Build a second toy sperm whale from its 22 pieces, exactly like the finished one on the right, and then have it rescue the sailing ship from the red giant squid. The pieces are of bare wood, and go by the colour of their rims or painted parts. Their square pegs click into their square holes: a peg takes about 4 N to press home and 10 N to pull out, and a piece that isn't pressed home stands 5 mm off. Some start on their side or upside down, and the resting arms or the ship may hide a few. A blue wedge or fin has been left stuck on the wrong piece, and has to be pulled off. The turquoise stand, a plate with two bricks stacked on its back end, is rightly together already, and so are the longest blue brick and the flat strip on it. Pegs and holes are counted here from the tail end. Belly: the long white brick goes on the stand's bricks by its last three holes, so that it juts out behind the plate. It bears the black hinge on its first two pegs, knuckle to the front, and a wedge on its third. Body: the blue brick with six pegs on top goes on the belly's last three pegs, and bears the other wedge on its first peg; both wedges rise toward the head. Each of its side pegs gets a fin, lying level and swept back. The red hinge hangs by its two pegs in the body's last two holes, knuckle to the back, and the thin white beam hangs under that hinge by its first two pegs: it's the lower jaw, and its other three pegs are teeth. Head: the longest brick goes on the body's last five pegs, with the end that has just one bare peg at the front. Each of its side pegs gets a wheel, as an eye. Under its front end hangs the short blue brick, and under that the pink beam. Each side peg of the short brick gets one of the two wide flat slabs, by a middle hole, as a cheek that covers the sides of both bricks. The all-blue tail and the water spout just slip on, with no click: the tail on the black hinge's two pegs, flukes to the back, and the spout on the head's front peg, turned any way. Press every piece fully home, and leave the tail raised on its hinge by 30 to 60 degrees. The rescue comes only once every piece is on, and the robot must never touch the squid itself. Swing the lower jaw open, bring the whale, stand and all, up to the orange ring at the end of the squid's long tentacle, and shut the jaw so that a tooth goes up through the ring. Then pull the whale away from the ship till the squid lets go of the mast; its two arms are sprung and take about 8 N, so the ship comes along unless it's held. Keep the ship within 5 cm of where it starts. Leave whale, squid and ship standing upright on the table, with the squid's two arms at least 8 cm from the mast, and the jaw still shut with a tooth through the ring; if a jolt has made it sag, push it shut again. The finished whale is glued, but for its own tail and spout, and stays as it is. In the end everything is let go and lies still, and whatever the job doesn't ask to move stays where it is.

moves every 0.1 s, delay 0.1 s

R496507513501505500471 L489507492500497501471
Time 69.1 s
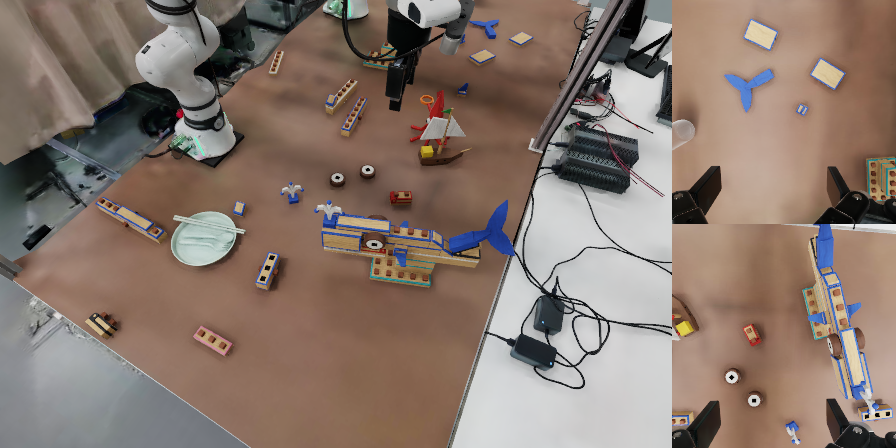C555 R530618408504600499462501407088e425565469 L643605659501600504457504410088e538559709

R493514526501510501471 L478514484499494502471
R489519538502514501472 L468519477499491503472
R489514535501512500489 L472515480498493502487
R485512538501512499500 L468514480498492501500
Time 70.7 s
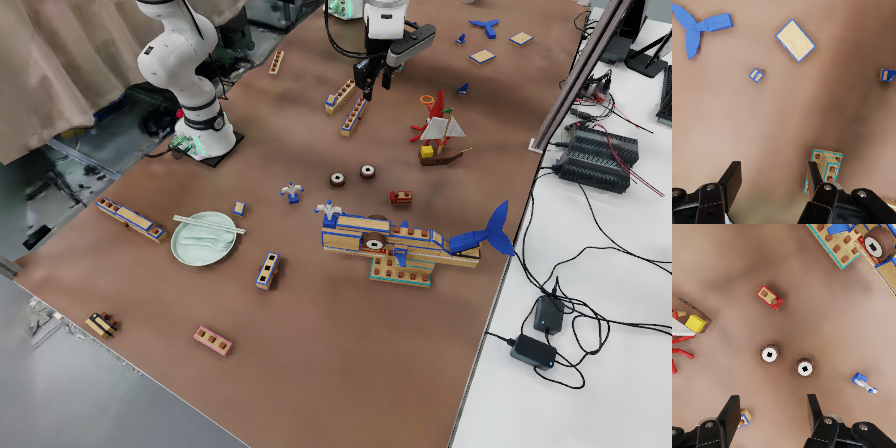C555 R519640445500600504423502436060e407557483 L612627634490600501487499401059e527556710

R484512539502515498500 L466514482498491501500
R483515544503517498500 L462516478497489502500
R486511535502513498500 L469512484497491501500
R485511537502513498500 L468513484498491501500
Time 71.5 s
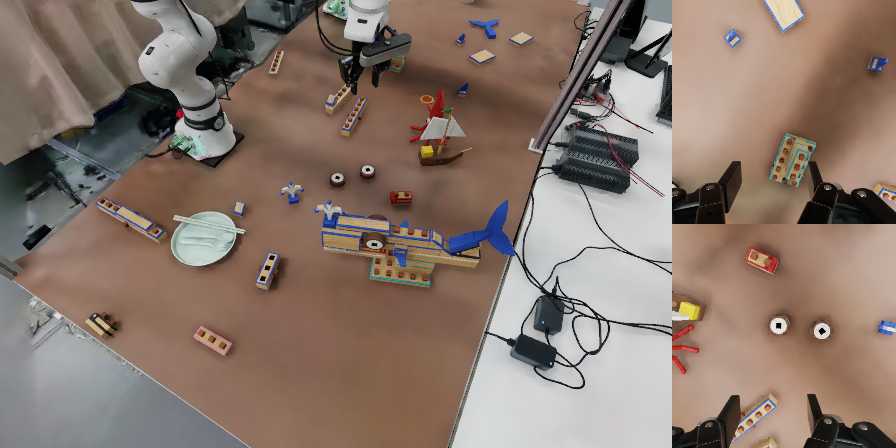C555 R513650464500600507410503457060e400555488 L597637623486599497503497400059e523556710

R485511537502515498500 L467513482498490502500
R484514542503517498500 L463515479497489502500
R486510534502513498500 L470511484498491501500
R485511535502514498500 L469512484498491501500
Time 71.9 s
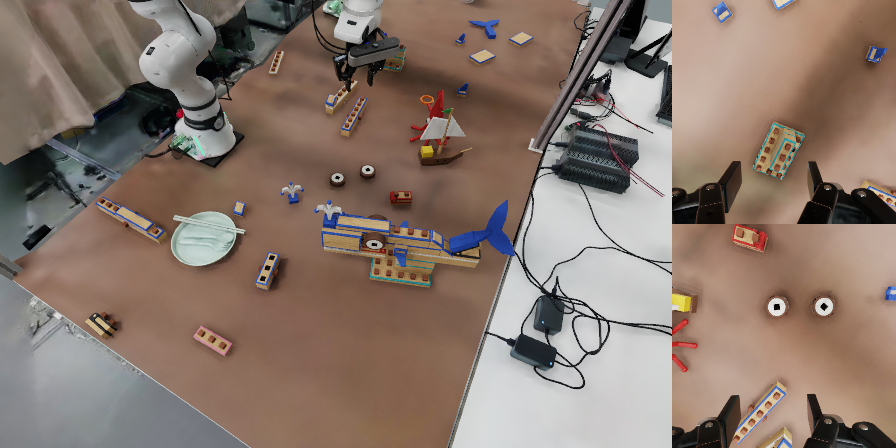C555 R510656475500600509405503470060e396555490 L588642616484599495512497401059e522556710

R485511536502515498500 L468513483497490501500
R484514541502517498500 L464515479497489502500
R486509533502513498500 L470511485498491501500
R485510534502514498500 L469512485498491502500
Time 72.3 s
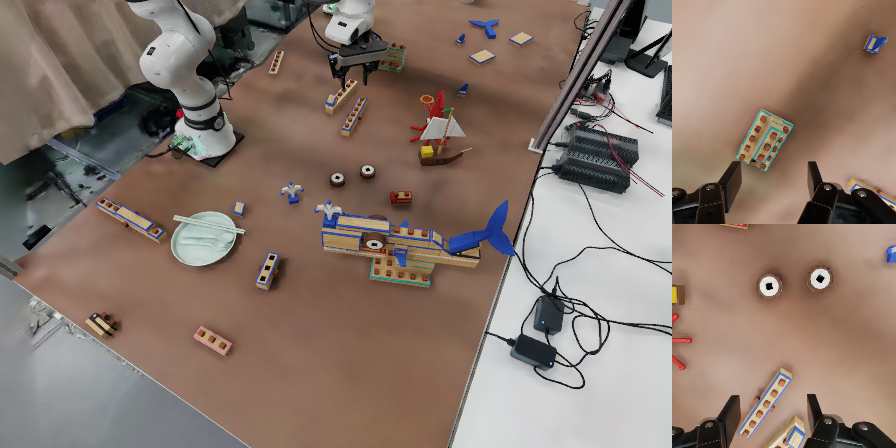C555 R507661485501599511402503482060e394554493 L579647610483598492520496402059e521556709

R485511535502515498500 L468512482498490502500
R484514540502517498500 L465515479497489502500
R486510532501514498500 L472512484498492501500
R486510533501514498500 L470514482498492502500
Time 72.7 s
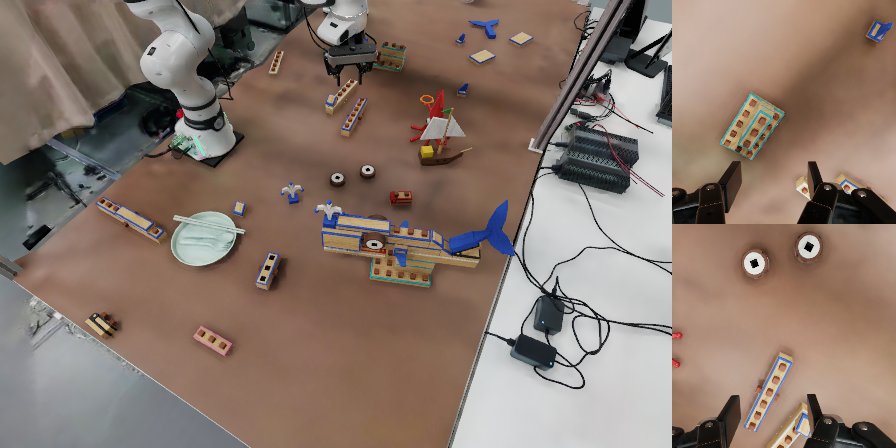C555 R504667495502599512400502495060e392555494 L571652604482598489528495404059e519556709

R486510534502515498500 L469515480498490502500
R485513539502517498500 L465518476498489503500
R487509530502514498500 L472514481498491502500
R486510531501514498500 L471516479498491503500
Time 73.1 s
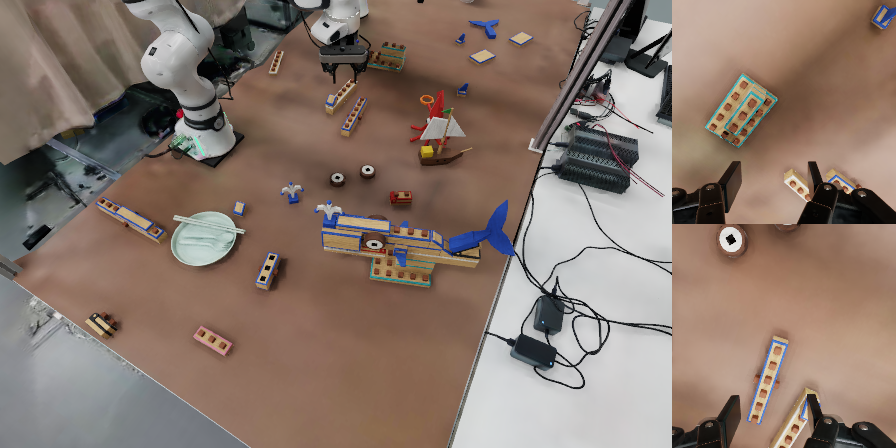C555 R501672505503599514400502508060e390555496 L563657598481597487536494407059e519556707

R485510533502515498500 L471517477498490503500
R484513538502517498500 L467520474498489504500
R486509529501514498500 L473516479498492503500
R486510530501514498500 L472517478498492503500
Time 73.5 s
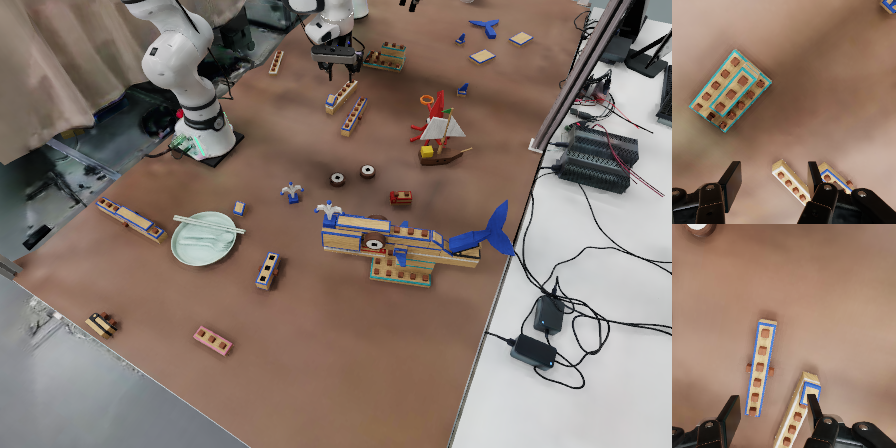C555 R498677515504599515402501521060e389555498 L555662592480597484544494410059e519556705

R486510531502515498500 L471518477498491504500
R486513537502517499500 L466520474498489504500
R488509528501514499500 L473516479499491503500
R488511530501514499500 L471516478499491503500
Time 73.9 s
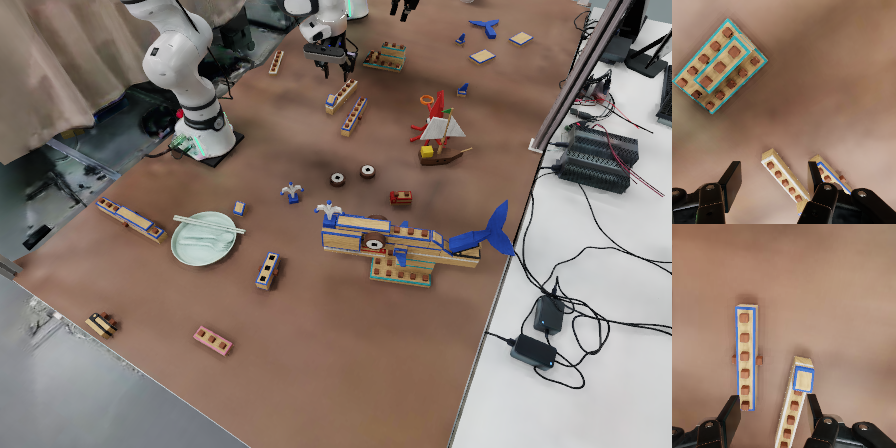C555 R494681523506599515405500532060e389555499 L548666587479596481551494414059e521557703

R489513532502515499500 L470517477498490504500
R488517538503517499500 L466519474498489504500
R491514530503513499500 L473515479498492503500
R494510519502509499500 L471516478499491503500
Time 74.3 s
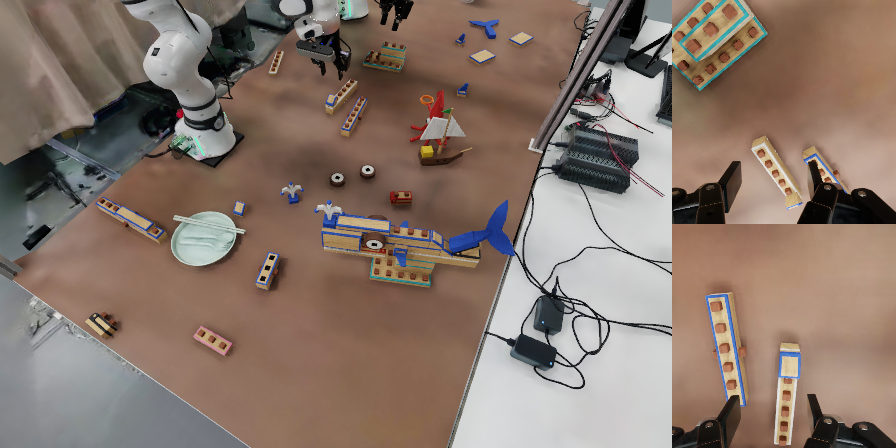C555 R491686533508598516411500545060e388555501 L539672580479595478558494419059e523558698

R499505508502505500500 L470515476499490504500
R501501503502504500500 L465517473498489504500
R502501503502503500500 L472513478499492503500
R502500503502503499500 L471514476499492503500
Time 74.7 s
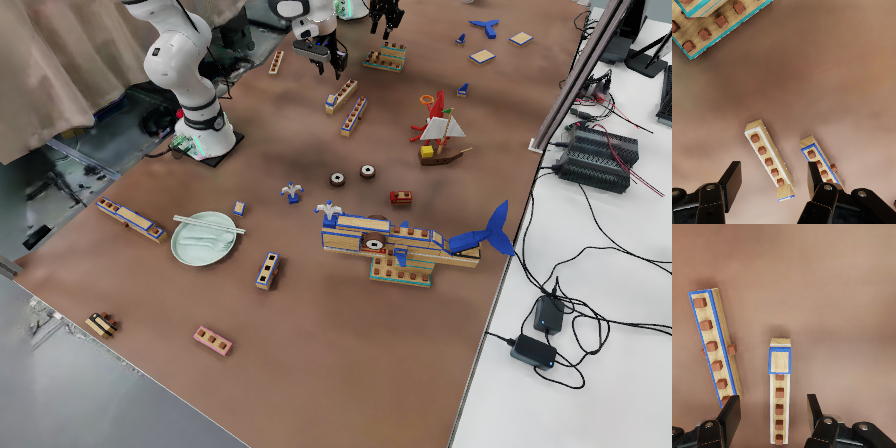C555 R490686534509598516412500547060e389555501 L531676574478594475565495424059e524560695

R502500502 L471513474499491503500
R501501502 L467514469498489503500
L474510474499492502500
L473513473499492502500
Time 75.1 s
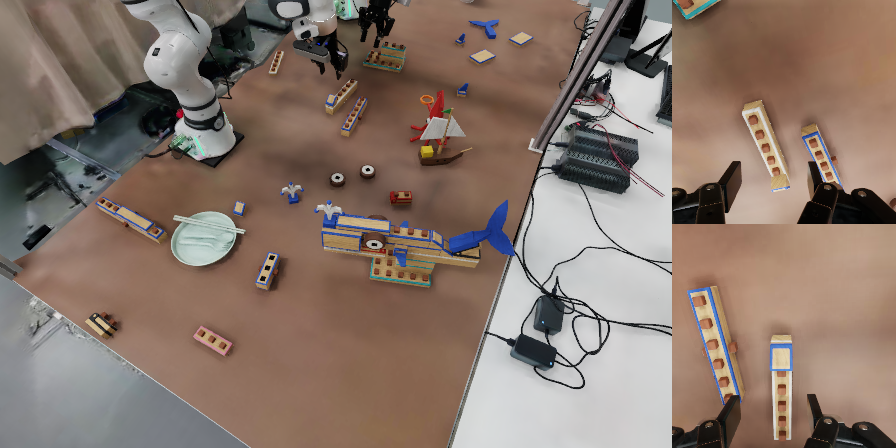C555 R491686535510598517413500549060e389555501 L522680569478593472572496431059e525562690

L472515471499492502500
L469518467498490502500
L476514473499493502500
L475518473499493502500
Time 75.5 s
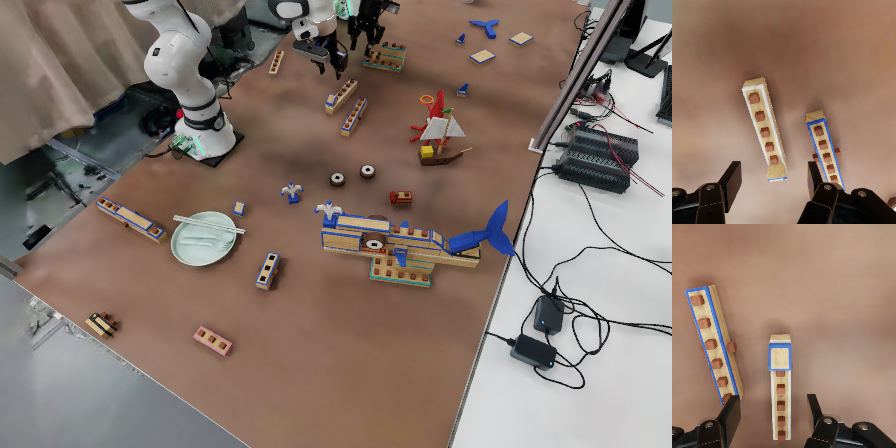C555 R491687535510598517413500549060e389555501 L512685562478592469578498437059e526565683

L476520472499492502500
L475522470499491502500
L478518474499493502500
L480517475499494501500
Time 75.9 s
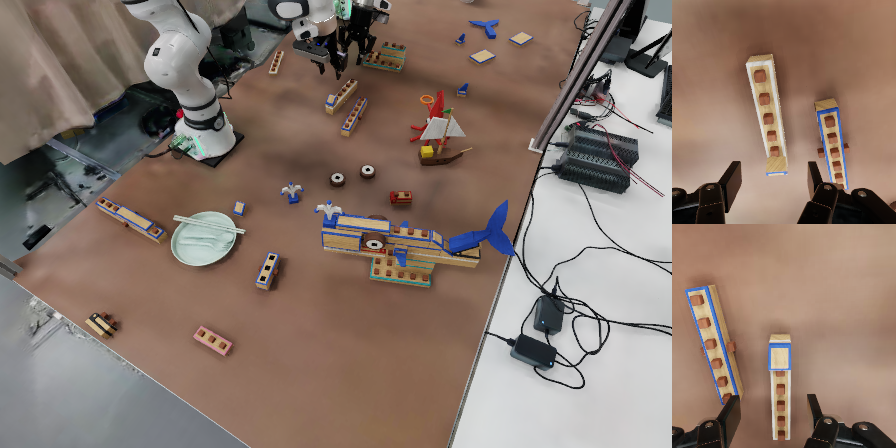C555 R491687535510598517413500549060e389555501 L506690557478592467582499443059e526568677

L485514477499495501500
L487512479499495500500
L488511481499495500500
L490509483499496500500
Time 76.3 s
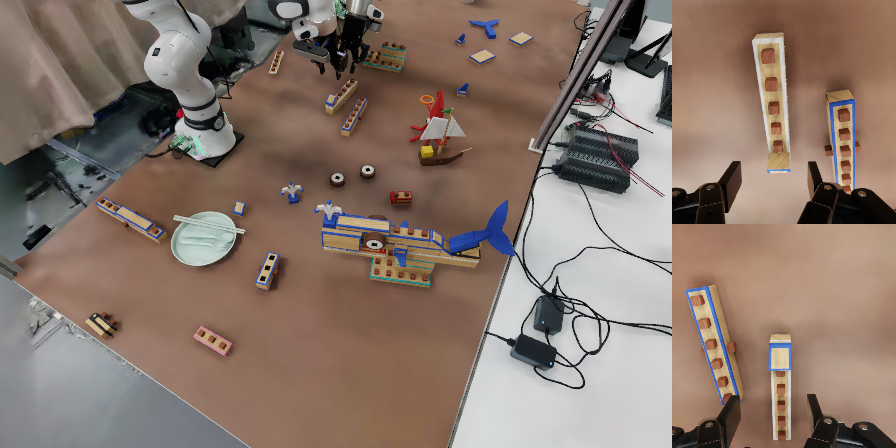C555 R491686535510598517413500549060e389555501 L501695553478591466585501447059e525572672

L492507485498497500500
L493506486498497500500
L494505487499497500500
L494505487
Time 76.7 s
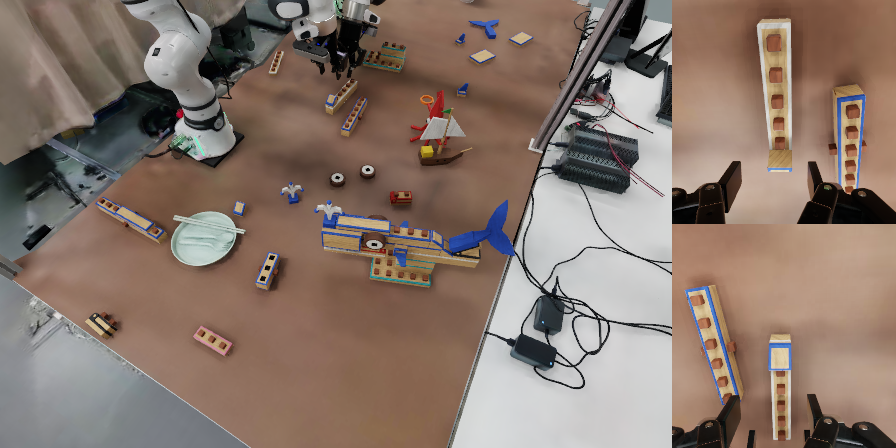C555 R491686535510598517413500549060e389555501 L499697551478591465586501449059e524574669

L494505486499498499500
L495503488
L497502489
L498501491
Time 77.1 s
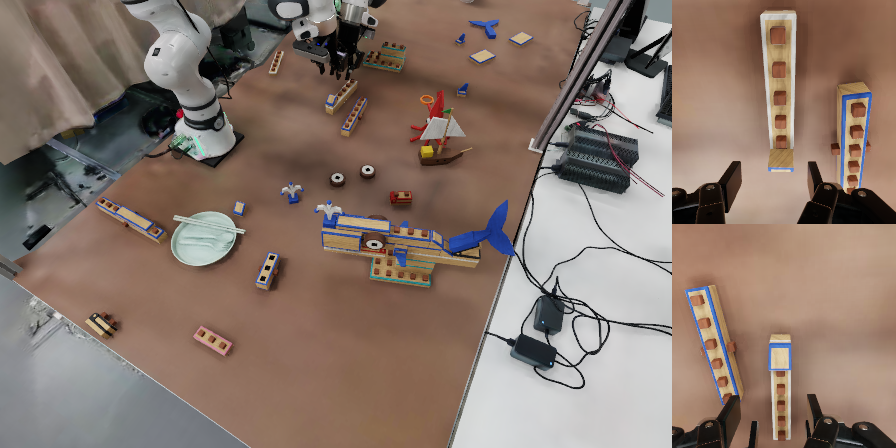C555 R491686535510598517413500549060e389555501 L498698550478591464587501450059e524575668

L500500492
L500499492
L500499492
L499500493
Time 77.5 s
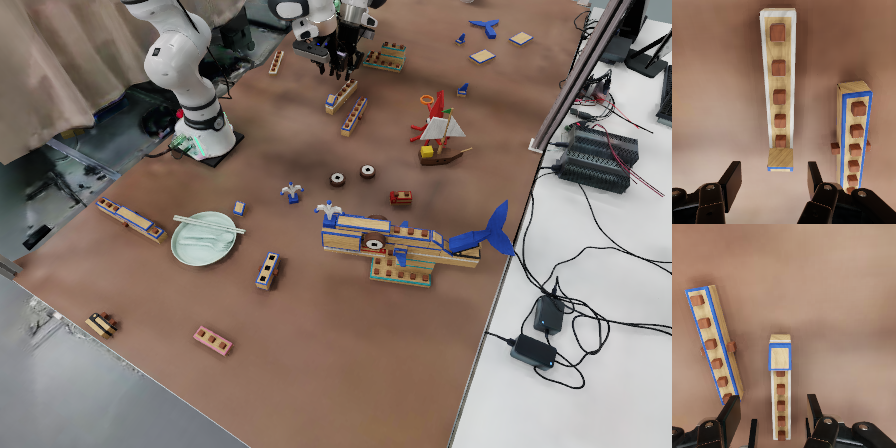C555 R491686535510598517413500549060e389555501 L498698549479591464587501451059e523575667

L499500495
L499501498
hold
hold
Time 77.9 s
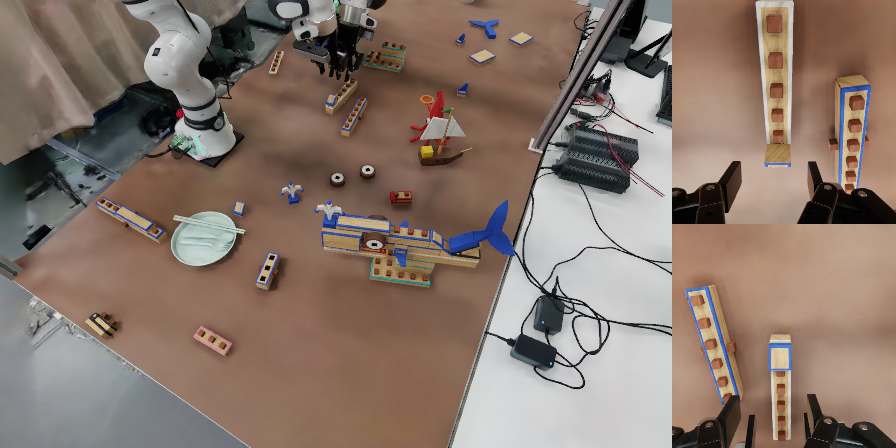C555 R491686535510598517413500549060e389555501 L497698548479591463587500451059e523576666

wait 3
L500514500
L500529500
L499542499
L498538499
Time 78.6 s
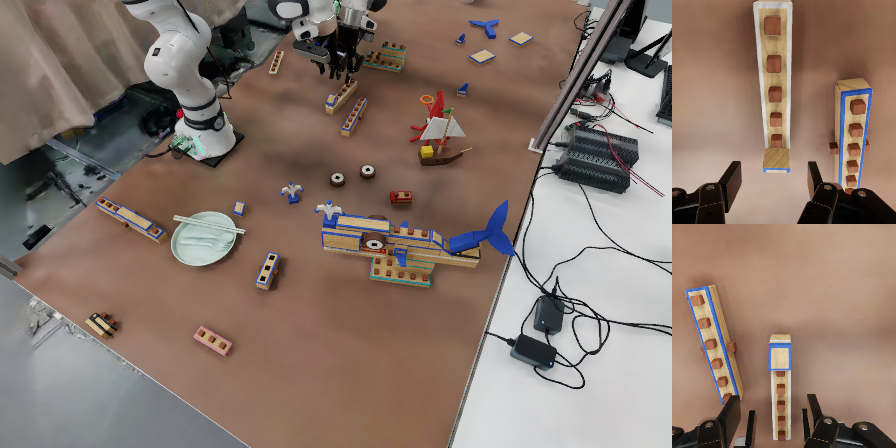C555 R491686535510598517413500549060e389555501 L498705548480591463587500451059e523579664

L496536495
L495529491
L495524489499502500500
L495521489
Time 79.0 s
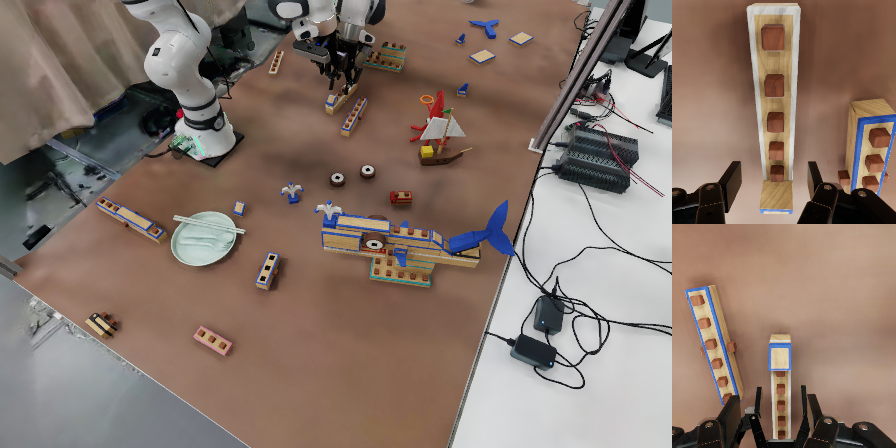C555 R491686535510598517413500549060e389555501 L496714547479591464587500452059e523584658

L496518490
L497515491
L498512492
L498508494
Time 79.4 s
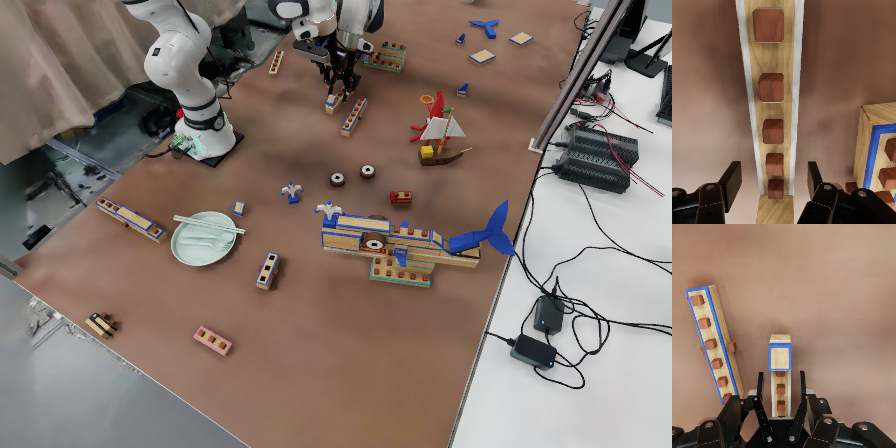C555 R491686535510598517413500549060e389555501 L495719545479591464587501451059e523588656

L498507494
L498507495
L499507495
L499507495
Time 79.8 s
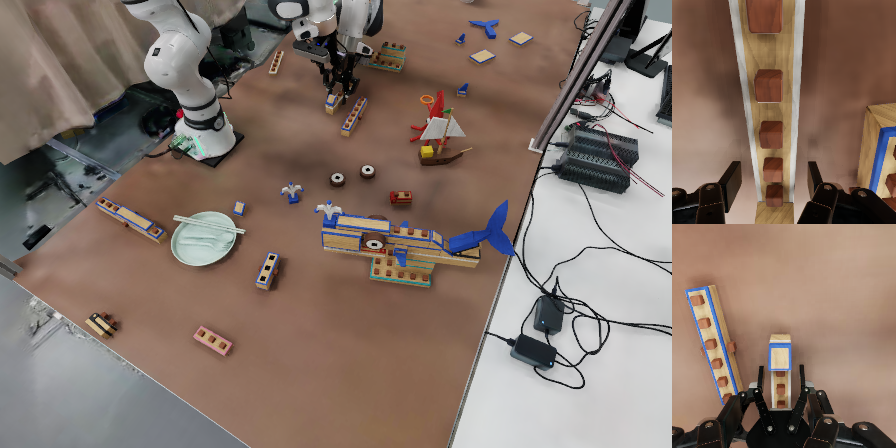C555 R491686535510598517413500549060e389555501 L495721544479591464587501451059e523590654

L499506496
L499504496
L500503497
L500501498
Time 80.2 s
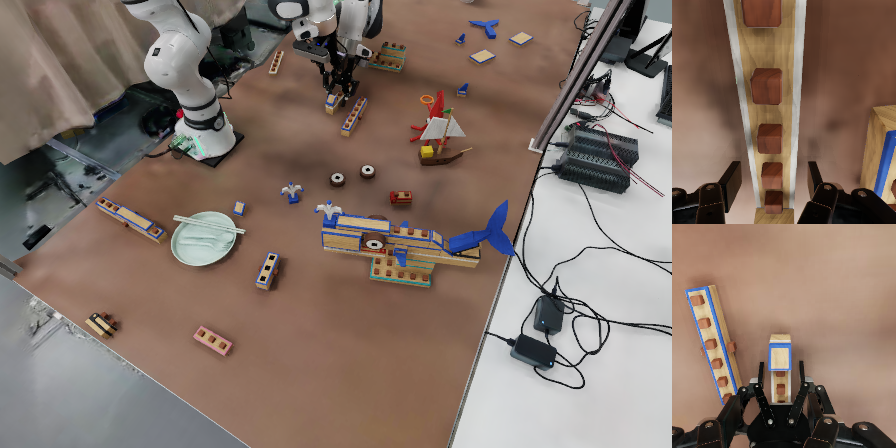C555 R491686535510598517413500549060e389555501 L494722543479591464587501451059e523591653

hold
hold
hold
L501501499500502500460
L501501499500501500460
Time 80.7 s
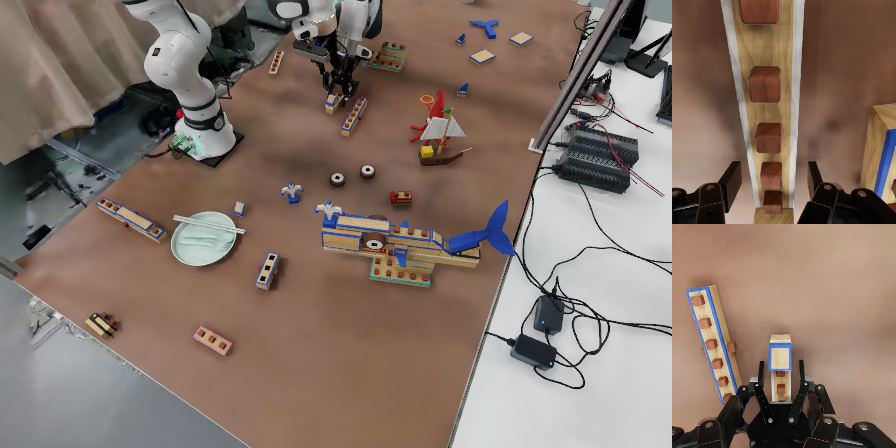C555 R491686535510598517413500549060e389555501 L495722543479591463587500450050e523591653

L500501499500501500460
L500501500500500500460
L500500500500500500468
L500500500500500500468
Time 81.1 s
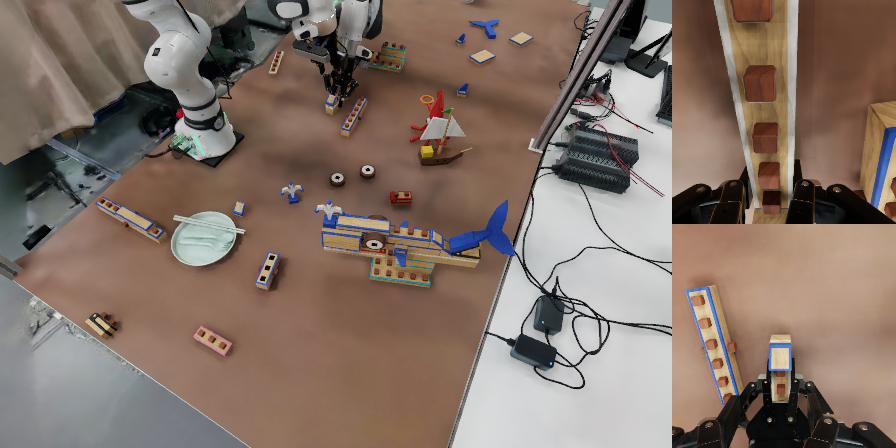C555 R491686535510598517413500549060e389555501 L495722543479591463587500450032e523592653

L500500500500500500468
hold
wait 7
R499515499
R498530498500501501500
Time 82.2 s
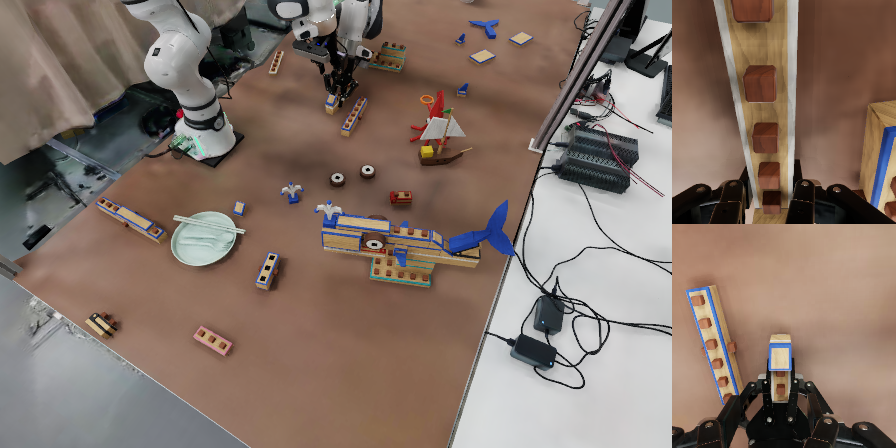C555 R490687535510598517413500549060e390555501 L495722543479591463587500450032e523592653

R498544498500502500500
R500542501
R502546506
R505544509
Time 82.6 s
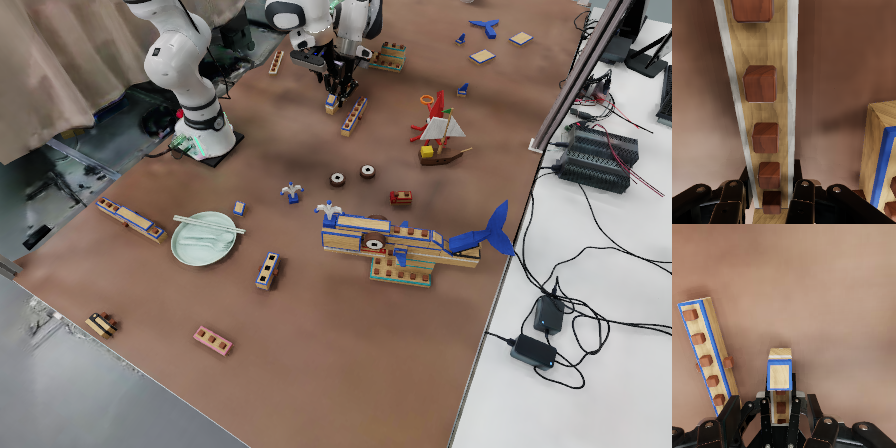C555 R488697532511598516413502550060e397555500 L495722543479591463587500450032e522592653

R506542510
R506534509
R507529509501502502500
R508525509501502501500
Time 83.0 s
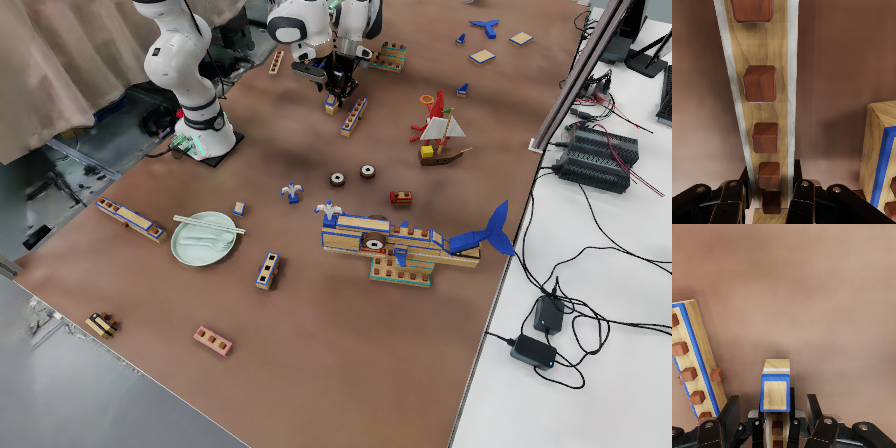C555 R488705533510598515413501549060e406556498 L495722543479591463587500450032e522592653

R509522509501503501500
R509521510502502501500
R509519509503502501500
R510518509503502501500
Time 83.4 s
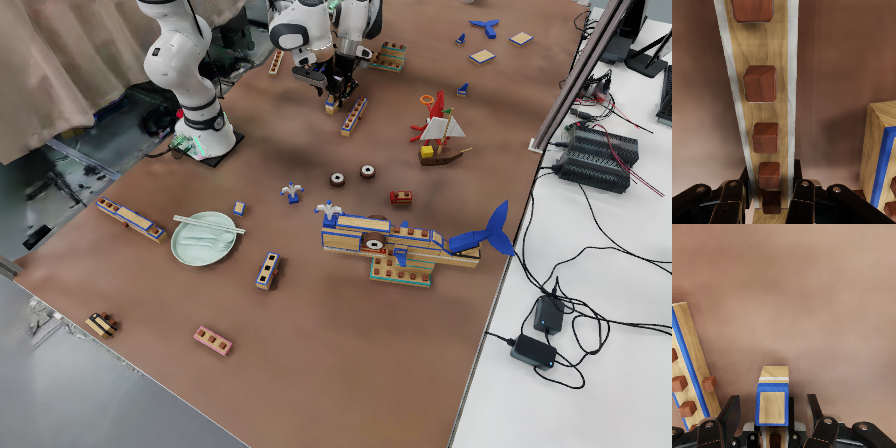C555 R488708533510599514413502549060e411557497 L495722543479591463587500450032e522592653

R510518510503502501500
R511518510503502500500
R510517511503502500500
R509516513503502501500
